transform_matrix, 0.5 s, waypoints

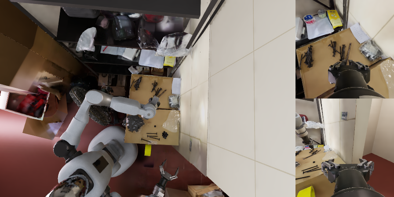R 420 -342 179, 92 27 -29, 28 -96 0, 102. L 657 93 80, 43 13 -89, 29 -96 0, 13. Camera 497 26 1415, 8 9 -99, 75 -66 0
right matrix: 0.277 0.277 0.920 0.420 0.077 -0.961 0.266 -0.342 0.958 -0.003 -0.287 0.179; gripper: 0.102
left matrix: 0.853 0.291 0.433 0.657 0.260 -0.957 0.130 0.093 0.452 0.002 -0.892 0.080; gripper: 0.013

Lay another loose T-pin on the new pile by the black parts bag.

left matrix: 0.848 -0.310 0.430 0.520 -0.274 -0.951 -0.145 -0.014 0.454 0.005 -0.891 0.105
